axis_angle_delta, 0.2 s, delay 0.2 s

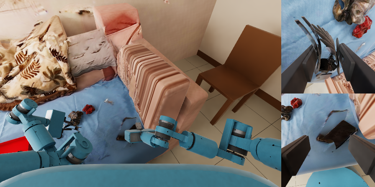R 403 25 168, 52 35 -78, 21 -94 -28, 58. L 473 425 108, 36 -30 -88, 92 -2 38, 33. Base. Camera 60 -1 859, 68 -1 -74, -1 -100 1

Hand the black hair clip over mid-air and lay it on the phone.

right position: 5.3 5.9 2.9; rotation: -0.37 -0.62 0.70 31.2; gripper: 5.8
left position: 3.2 -10.0 3.4; rotation: 0.31 -0.39 -0.87 9.1; gripper: 0.0
base: 0.0 0.0 -0.1
